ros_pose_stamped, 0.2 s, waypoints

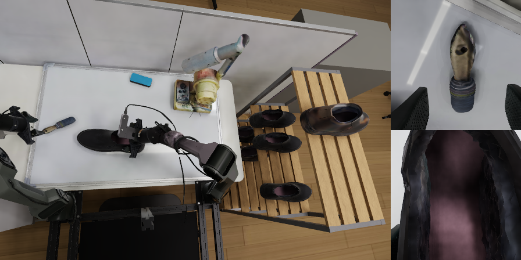R 240 61 121, 12 52 -84, 98 -17 3, 76. L 313 420 85, 18 -33 -93, 89 46 1, 55. Camera 2 7 1057, 27 -25 -93, -9 -97 24
right_pose: {position: {x: 0.2399, y: 0.0609, z: 0.1215}, orientation: {x: -0.732, y: -0.621, z: -0.224, w: 0.167}}
right_gripper: {position: 0.0755}
left_pose: {position: {x: 0.3135, y: 0.4204, z: 0.0848}, orientation: {x: 0.512, y: 0.837, z: -0.096, w: 0.167}}
left_gripper: {position: 0.0553}

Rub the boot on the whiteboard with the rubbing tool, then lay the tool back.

right_pose: {position: {x: 0.2321, y: 0.0636, z: 0.0915}, orientation: {x: -0.733, y: -0.625, z: -0.207, w: 0.172}}
right_gripper: {position: 0.0347}
left_pose: {position: {x: 0.3236, y: 0.3994, z: 0.0348}, orientation: {x: 0.518, y: 0.833, z: -0.098, w: 0.169}}
left_gripper: {position: 0.0548}
